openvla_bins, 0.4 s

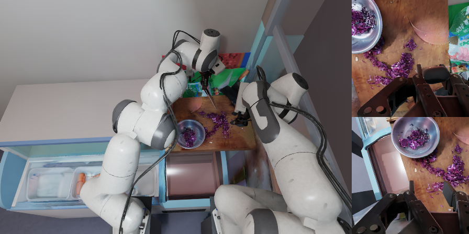R 268 6 940, -38 36 85, 30 -83 48, 48. L 155 -174 1129, 2 51 86, 7 -86 50, 30. Camera 1136, -2 -51 -86

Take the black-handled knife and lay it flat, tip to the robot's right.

128 128 128 128 128 128 139 114 139 148 128 123 127 0
